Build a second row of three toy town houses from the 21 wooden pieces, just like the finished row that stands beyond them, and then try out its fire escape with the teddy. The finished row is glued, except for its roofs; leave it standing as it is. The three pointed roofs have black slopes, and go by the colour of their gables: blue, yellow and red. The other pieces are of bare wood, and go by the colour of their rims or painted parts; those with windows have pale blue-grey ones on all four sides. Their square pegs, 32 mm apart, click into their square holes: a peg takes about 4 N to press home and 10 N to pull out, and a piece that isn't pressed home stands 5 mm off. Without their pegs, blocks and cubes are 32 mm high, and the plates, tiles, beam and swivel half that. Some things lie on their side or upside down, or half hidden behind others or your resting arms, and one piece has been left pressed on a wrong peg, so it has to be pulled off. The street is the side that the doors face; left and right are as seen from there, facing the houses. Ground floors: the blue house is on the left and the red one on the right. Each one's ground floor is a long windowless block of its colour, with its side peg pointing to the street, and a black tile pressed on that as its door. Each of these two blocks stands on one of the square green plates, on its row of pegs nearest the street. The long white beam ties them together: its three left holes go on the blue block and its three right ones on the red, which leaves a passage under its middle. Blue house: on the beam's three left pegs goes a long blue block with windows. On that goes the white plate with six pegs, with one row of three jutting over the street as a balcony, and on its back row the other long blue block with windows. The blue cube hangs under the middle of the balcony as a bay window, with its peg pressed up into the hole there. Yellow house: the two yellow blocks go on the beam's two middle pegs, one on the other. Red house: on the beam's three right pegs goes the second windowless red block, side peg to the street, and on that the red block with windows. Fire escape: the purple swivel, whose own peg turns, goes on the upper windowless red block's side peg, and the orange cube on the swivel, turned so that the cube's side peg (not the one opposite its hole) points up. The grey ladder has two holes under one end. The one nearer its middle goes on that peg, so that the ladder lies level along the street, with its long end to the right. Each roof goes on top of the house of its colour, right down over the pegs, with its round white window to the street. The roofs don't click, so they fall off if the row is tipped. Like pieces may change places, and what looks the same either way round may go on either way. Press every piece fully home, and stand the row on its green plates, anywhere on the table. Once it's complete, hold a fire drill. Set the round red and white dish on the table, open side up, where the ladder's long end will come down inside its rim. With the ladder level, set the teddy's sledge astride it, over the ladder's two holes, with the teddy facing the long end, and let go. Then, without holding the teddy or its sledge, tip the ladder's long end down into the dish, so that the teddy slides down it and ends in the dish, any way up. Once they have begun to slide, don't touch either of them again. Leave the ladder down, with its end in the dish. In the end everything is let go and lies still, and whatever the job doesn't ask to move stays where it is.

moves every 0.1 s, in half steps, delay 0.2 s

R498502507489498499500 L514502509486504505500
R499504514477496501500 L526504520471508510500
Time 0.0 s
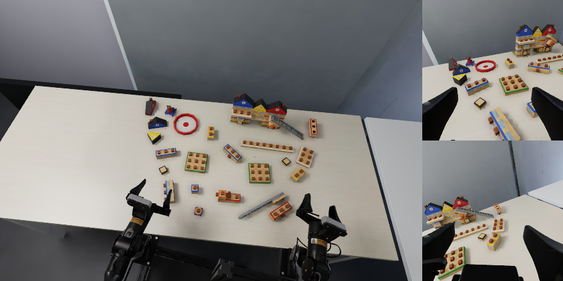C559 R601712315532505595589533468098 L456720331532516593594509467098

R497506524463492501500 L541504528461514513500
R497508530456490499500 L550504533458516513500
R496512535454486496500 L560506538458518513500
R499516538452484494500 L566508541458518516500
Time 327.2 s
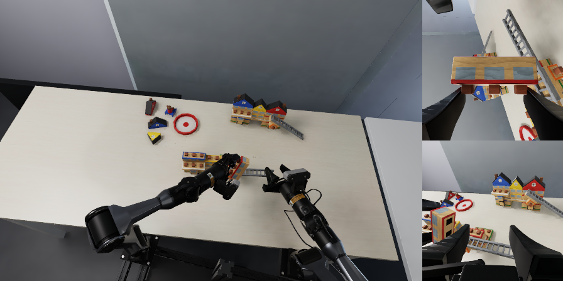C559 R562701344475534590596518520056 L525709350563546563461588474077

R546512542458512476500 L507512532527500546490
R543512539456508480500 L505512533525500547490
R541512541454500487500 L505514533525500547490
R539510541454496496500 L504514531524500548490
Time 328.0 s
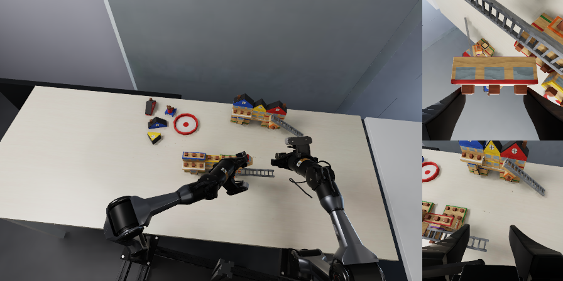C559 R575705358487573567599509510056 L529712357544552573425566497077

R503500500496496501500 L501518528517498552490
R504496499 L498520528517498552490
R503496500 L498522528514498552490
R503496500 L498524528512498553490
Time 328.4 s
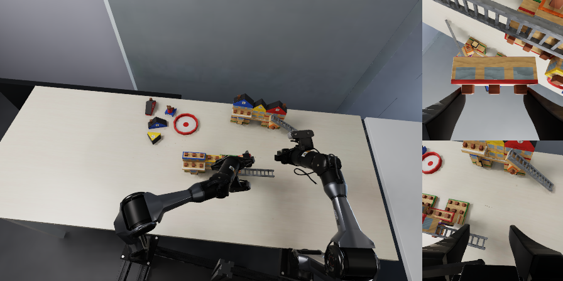C559 R576706360482578559598513513056 L530715361532555577411545504077

R503496500 L495528528510498553490
L491532524508498552490
L490526519506498540490
L489524512503498527490
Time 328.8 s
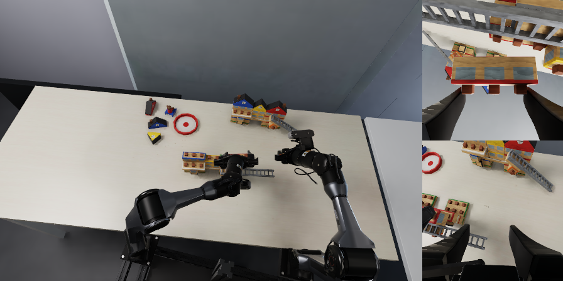C559 R576705360482578559598513514056 L531718365518557580402520507077

L488520508502498517490
L488518505502496514490
L487520506501496513490
L487522506502496514490
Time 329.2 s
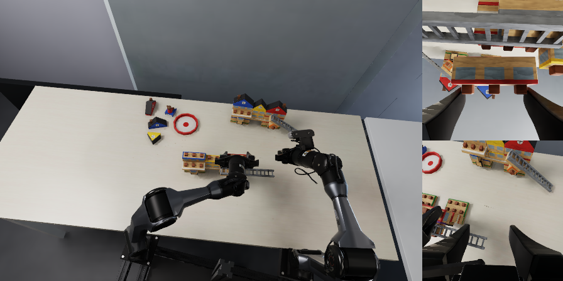C559 R576705360482578559598513514056 L531722367511558581401508508077

L487520506502498514490
L485518508502496511490
L487512506502498511490
L487508506504498510490
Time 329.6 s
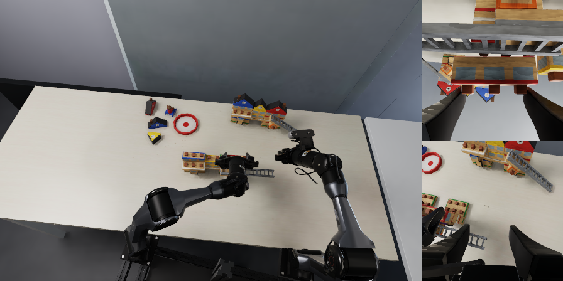C559 R576705360482578559598513514056 L531725367509559580400506507077

L487506506504498510490
L487506506502498509490
L490504506504498510490
L491504505504498507490
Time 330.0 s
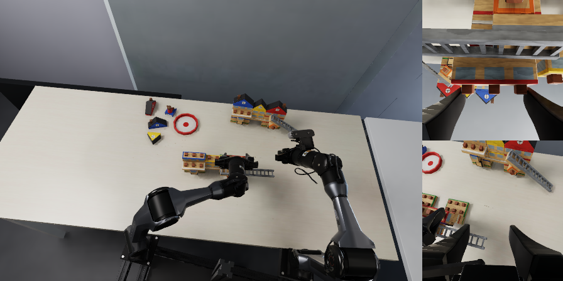C559 R576705360482578559598513514056 L530725367509559580400505507077

L493502504502498506490
L496498501
hold
hold
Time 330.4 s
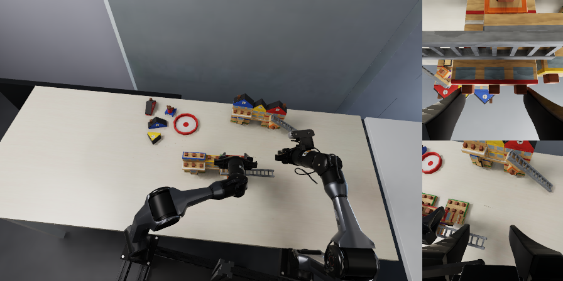C559 R576705360482578559598513514056 L529726367506558581400501506077

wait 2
L499500501
L494500502
L493502504
L491502502
L494502502
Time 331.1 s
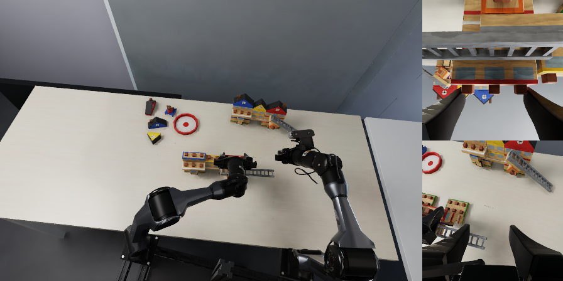C559 R576705360482578559598513514056 L528726367505558581400500506077

L496506501
L497506503
L497506503
L497506503
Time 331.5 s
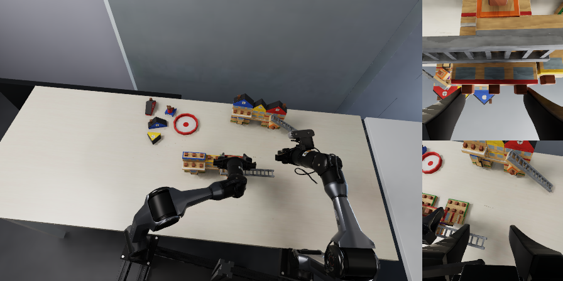C559 R576705360482578559598513514056 L528727367506558581400500507077

L497506503
L496506501
L496506501
L499504501
L497504503
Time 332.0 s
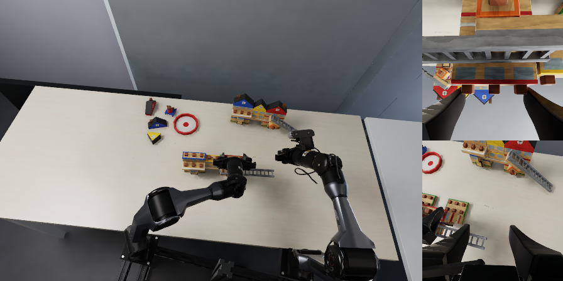C559 R576705360482578559598513514056 L528727367506558582400501507077

L499504501
L499504499
L500504497
L500504497
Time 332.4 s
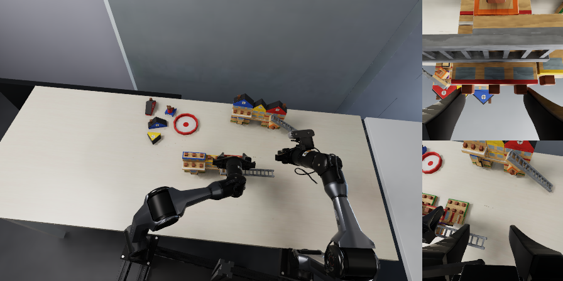C559 R576705360482578559598513514056 L527727368506557582400501507077

L500504497
L500504497
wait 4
L504498499
L503498500
L503496500
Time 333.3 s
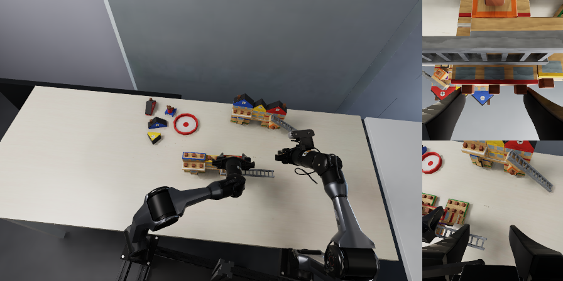C559 R576705360482578559598513514056 L527728368506558581400501506077

L503494500
L503494500
L501500501
L501504501
L496554493493498507490
L490604482482496513490
L480640472473494518490
L470676460466492525490
L458706449457490530490
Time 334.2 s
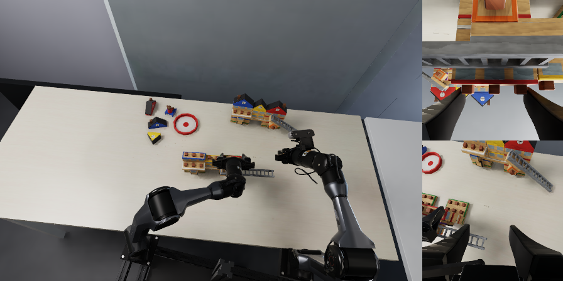C559 R576705360482578559598513514056 L527729368505558581400501506077

L446726436451486532490
L446720436453488531490
L446716439454488533490
L446716439454488533490
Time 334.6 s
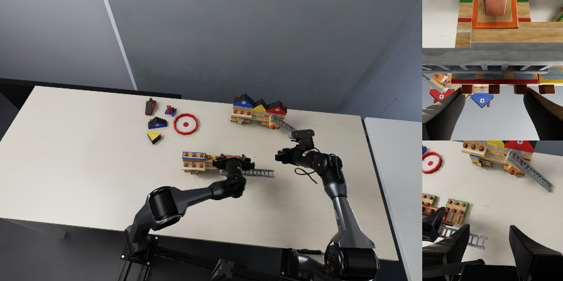C559 R576705360482578559598513514056 L527729368504558581400500505077

L446714439454488533490
L460674452463492525490
L472632466473494518490
L482594476482496513490
L491556487490500506490
L496516496499500501490
L501486504506502498490
L500492503
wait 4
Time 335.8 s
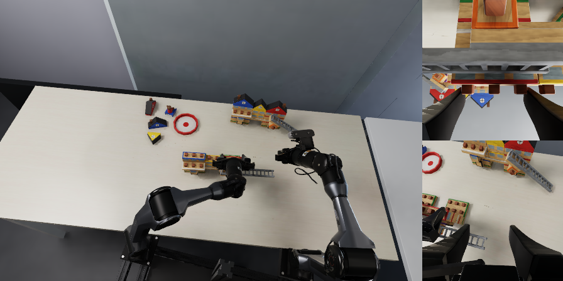C559 R576705360482578559598513514056 L527729368505558581400500505077

hold
hold
hold
hold
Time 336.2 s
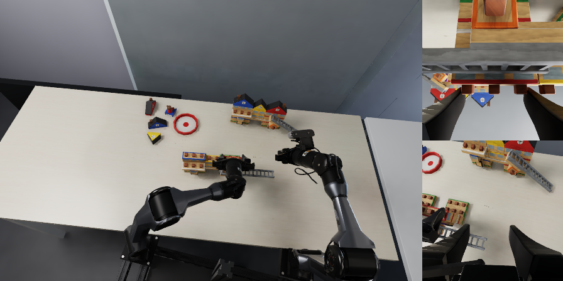C559 R576705360482578559598513514056 L527729367505558582400500506077

L500500500500502500515
L500500500500502500515
L499488496500500500510
L498474491
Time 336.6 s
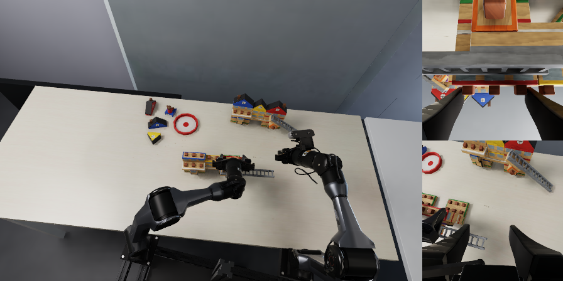C559 R576705360482578559598513514056 L527730367506558582400500507091

L497458481
L497444476
L504428499500490484500
L511420525499484472500
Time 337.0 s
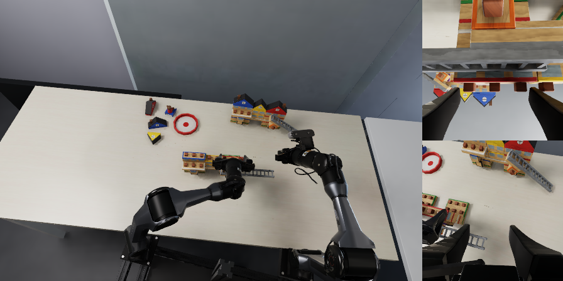C559 R576705360482578559598513514056 L527728366507558581400500508091

L506430543494478463500
L494444553488472460500
L485464553482472462500
L486476550480472462500
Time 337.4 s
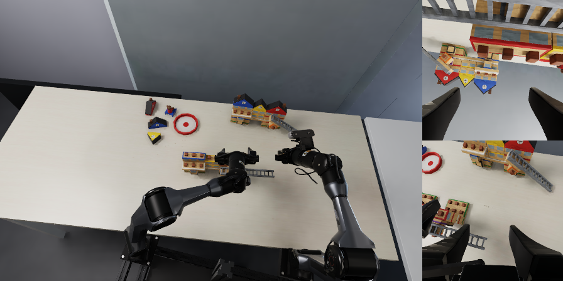C559 R576705360482578559598513514056 L530717370509557582401514501091

L483488547477474462500
L483492547477474462500
L482496546477476462500
L482498546477476462500
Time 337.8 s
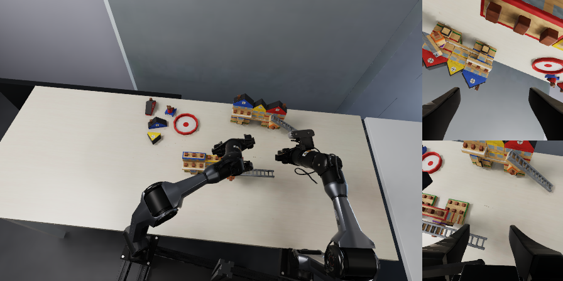C559 R576705360482578559598513514056 L526713380509564576408535481091

L480500544476476460460
L480502544476476460460
L479504543476478460460
L478504541477478459475
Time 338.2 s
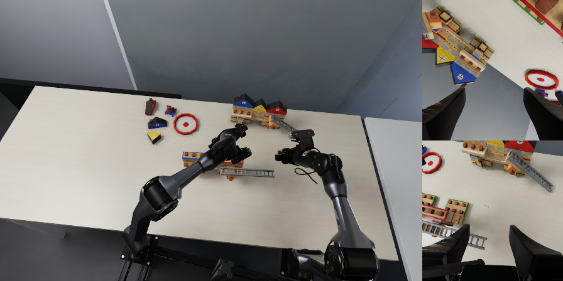C559 R576705360482578559598513514056 L522714387512571570421549464057

L478506541477478459487
L478506541477476459500
L478506541477476459500
L478508541479476458500
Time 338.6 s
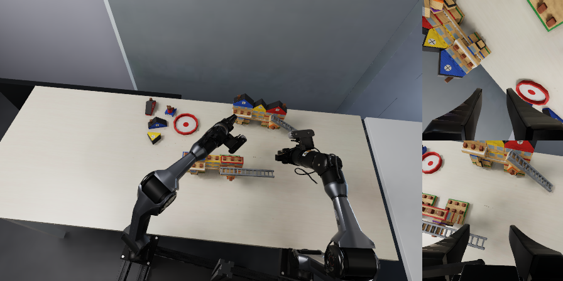C559 R576705360482578559598513514056 L517716394517575563435557449032

L478508541479476458500
L479508540479476458500
L478510538479476458500
L478510538480476456500
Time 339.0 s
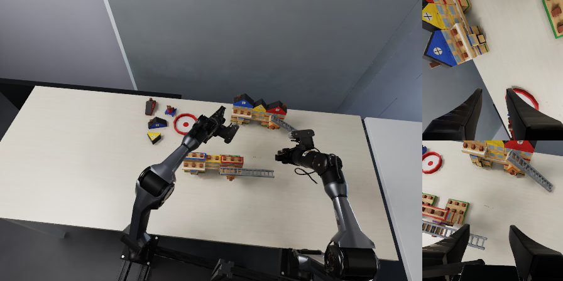C559 R576705360482578559598513514056 L511719401525579556459561432032

L476510537481476458500
L476512537481476458500
L474518534480476459500
L474522534479476458500
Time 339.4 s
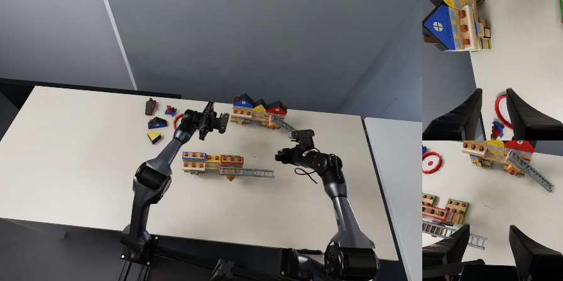C559 R576705360482578559598513514056 L507721407533578553479560423032

L473524532479474458500
L473524532480474459500
L471524531478474460500
L471524531478472460500
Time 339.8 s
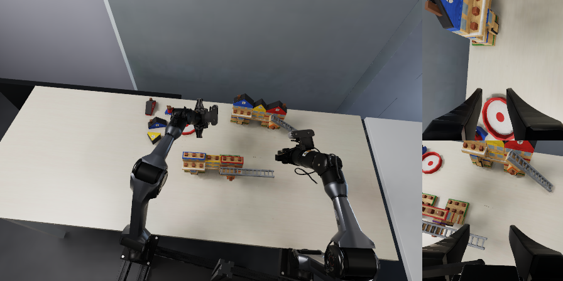C559 R576705360482578559598513514056 L501726412541577549503553415032

L470526527478472460500
L470528527480470459500
L469532525478470460500
L467534524478470460500
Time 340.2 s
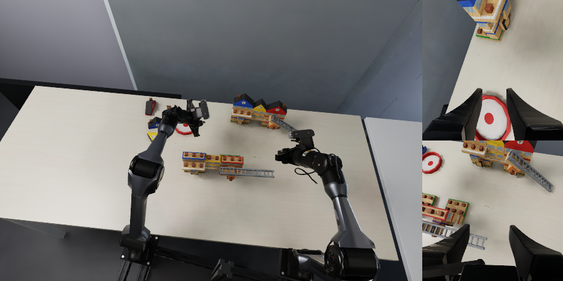C559 R576705360482578559598513514056 L495731417547574548525540412032

L466538519477470462500
L465542515478470463500
L470542508479474470500
L476538503482478476500
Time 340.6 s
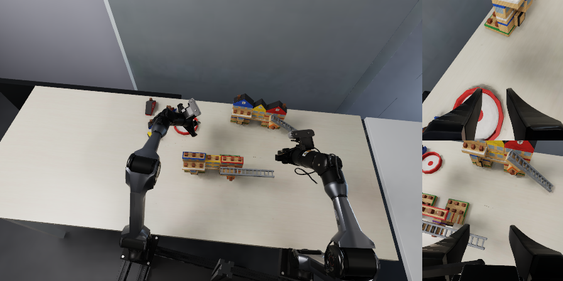C559 R576705360482578559598513514056 L489739420553571547547522415032

L483530499486484481500
L487524498488486484500
L492514499491490487500
L494510500494494490500
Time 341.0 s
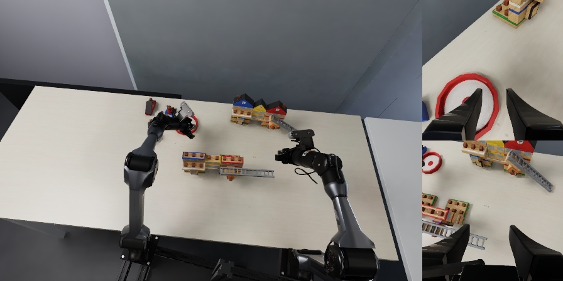C559 R576705360482578559598513514056 L484746419554570547559508419032

L497506500495496491500
L499508496495496494500
L499510496495496494500
L500510494495496494500
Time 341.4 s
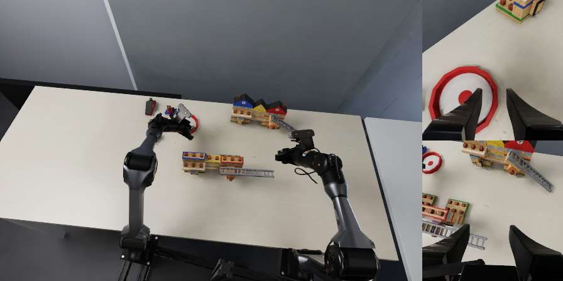C559 R576705360482578559598513514056 L482749419554570546562504421032

L500506497495496494500
L500500500496498493500
L503496503499498493500
L503494503499498493500
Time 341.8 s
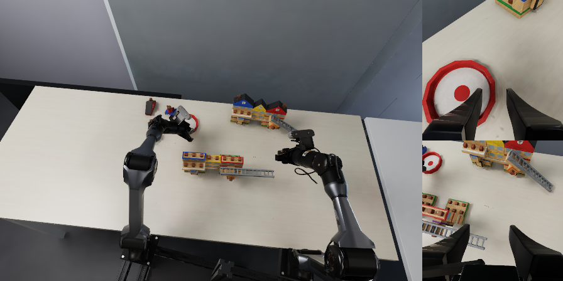C559 R576705360482578559598513514056 L482752417554572545562502422032

L505494503499498493500
L505492503
L504492502
L504492502
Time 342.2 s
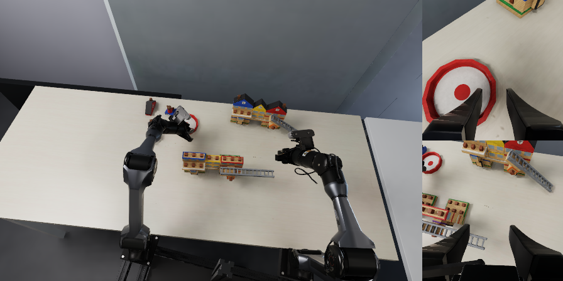C559 R576705360482578559598513514056 L482752417554571545563501423032

L503494503
L503496500
L503496500
hold
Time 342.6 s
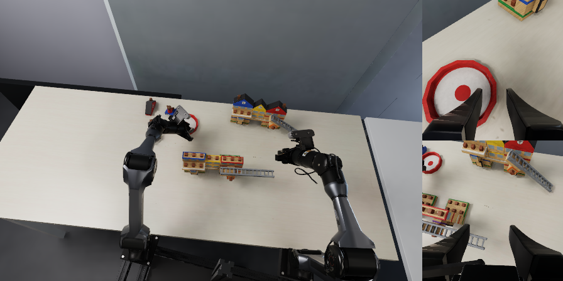C559 R576705360482578559598513514056 L482752418555570545564500423032

hold
L507514505
L509528508501502501500
L512536508
L514536509
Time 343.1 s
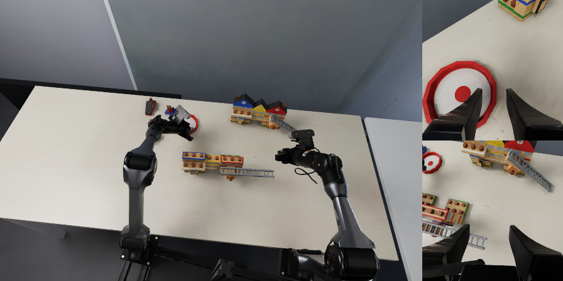C559 R576705360482578559598513514056 L482752418555570545564499423032

L515528508
L514520509
L512516508
L512516508
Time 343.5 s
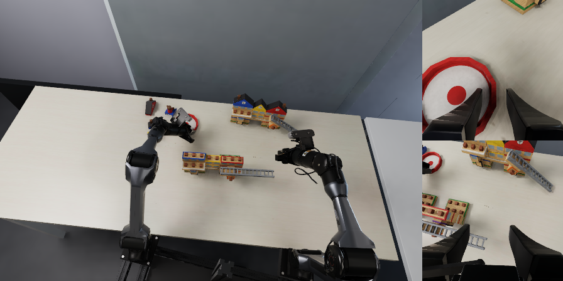C559 R576705360482578559598513514056 L483758419556570544563499422032

L511516506
L511516506
L510510505
L508506503
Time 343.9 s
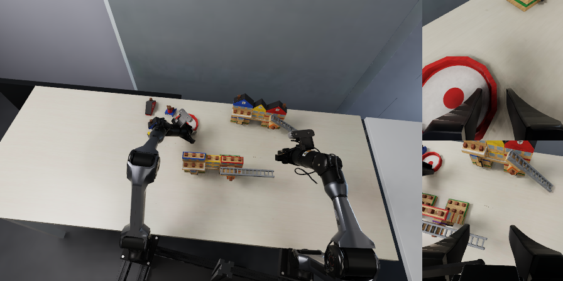C559 R576705360482578559598513514056 L484761420556570544563499422032

L507502502
L507500502
L507502502
L507502502
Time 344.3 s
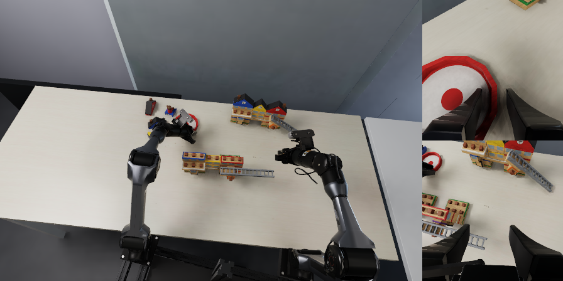C559 R576705360482578559598513514056 L484761420556570544563499422032

L506500500
hold
hold
hold
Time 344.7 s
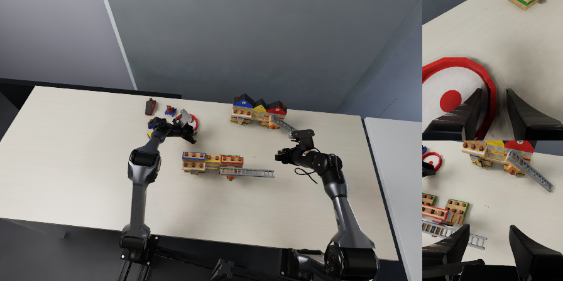C559 R576705360482578559598513514056 L485762420555570545563500422032

hold
L500500500499502499469
L500500500499502499469
L500500500500500500483
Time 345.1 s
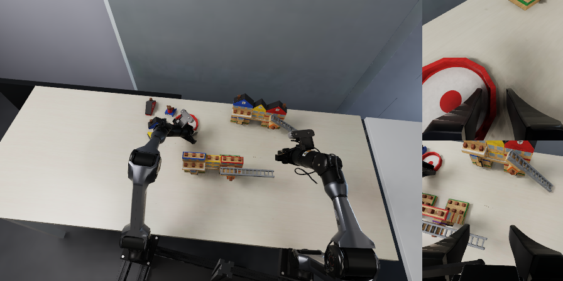C559 R576705360482578559598513514056 L485762420555570545563500422025

L499502499499500501494
L514488498499504501494
L531478496500508503494
L559472491503512503494
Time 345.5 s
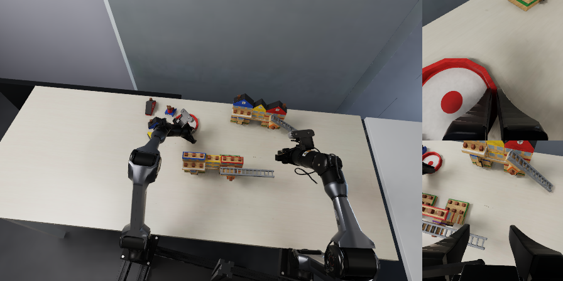C559 R576705360482578559598513514056 L485761421555570545563500423007

L579470486504516504494
L567474486503514503494
L569470482502512506494
L569470479501510510494
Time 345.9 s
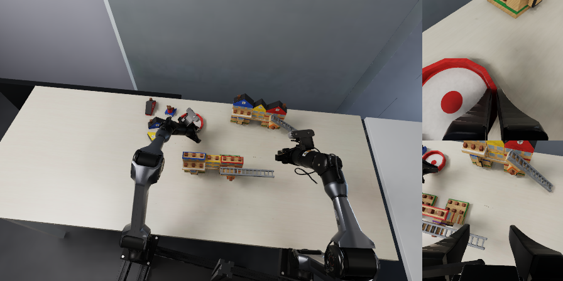C559 R576705360482578559598513514056 L495759419557571542558502418007

L577464475502510511494
L556466482502508509494
L554464474503506516494
L556462467504502526494
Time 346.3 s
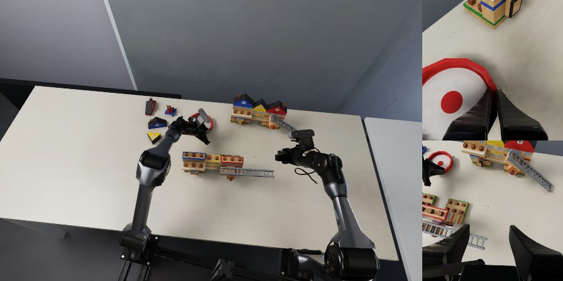C559 R576705360482578559598513514056 L505757416555574538554504416007

L553460466504500529494
L563458468508490527494
L567464470510478526494
L567468476504466510494
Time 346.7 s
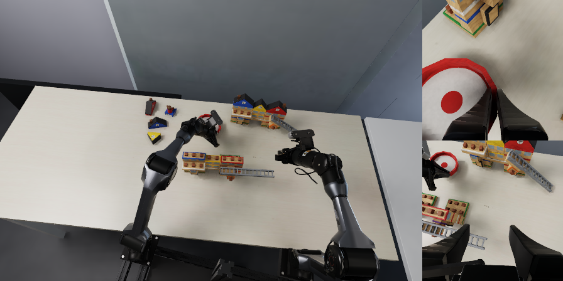C559 R576705360482578559598513514056 L516753410545581537551512415007

L565468480498460494494
L558468481490458480494
L552470481486458472494
L551472476485464471494
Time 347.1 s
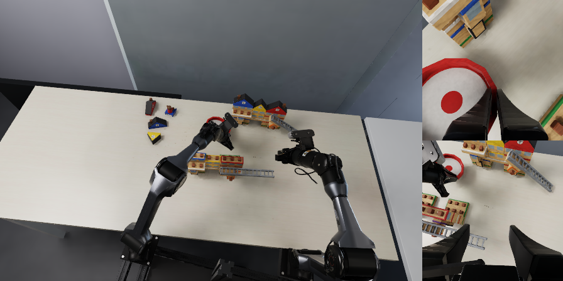C559 R576705360482578559598513514056 L527749405535583544566512425007

L553470472485470471494
L559464464490484477494
L564456457495496483494
L556456461499500487494
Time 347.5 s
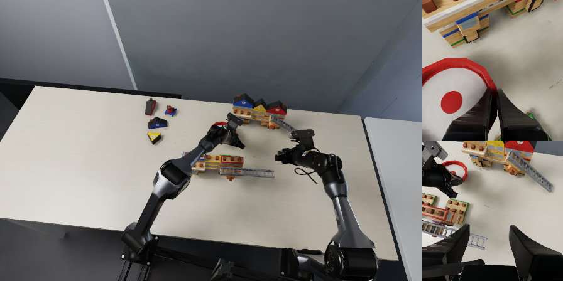C559 R576705360482578559598513514056 L535747400539582543579495438007

L539420457511510498494
L526388451522518504494
L497370449532522518494
L475372450537522526494
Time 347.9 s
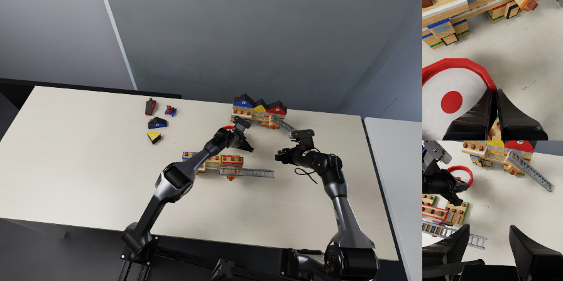C559 R576705360482578559598513514056 L543741393542581541577493436007

L451406450529512530494
L437438449521502530494
L439458455514496525494
L469470444502492509494
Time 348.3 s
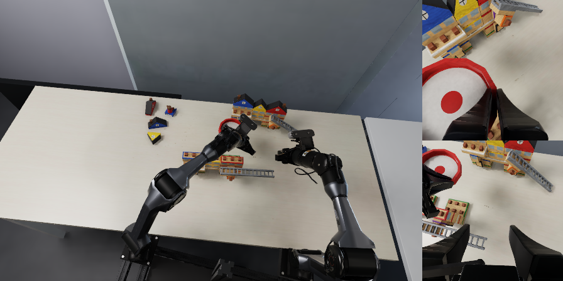C559 R576705360482578559598513514056 L540723385538578550569512429007

L500476433492492494494
L519478422487490482494
L518482439490494485494
L524480439487496482494
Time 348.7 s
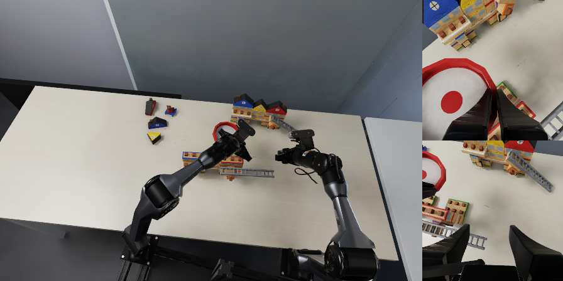C559 R576705360482578559598513514056 L536719374532580550571514431007

L531476435486498481494
L537474424483498478494
L529478439487498482494
L532474440490500482494
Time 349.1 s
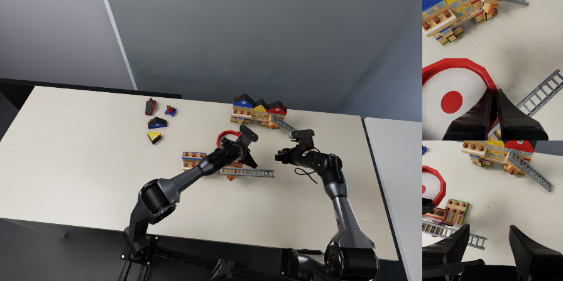C559 R576705360482578559598513514056 L540717364539581544573502432007

L536472438488502481494
L544466432489502478494
L536470444491502481494
L540466446494504481494
